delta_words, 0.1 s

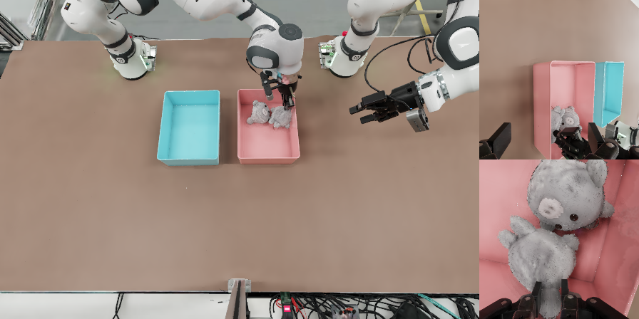R 185 850 548, 14 99 -8, -18 11 98, 23. L 366 663 385, -71 71 -1, -71 -71 -1, 86. Camera 936, -2 94 34, 100 2 0

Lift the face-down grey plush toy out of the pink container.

R left 11 up 54 near 11 tipaway 0 close 23 L right 0
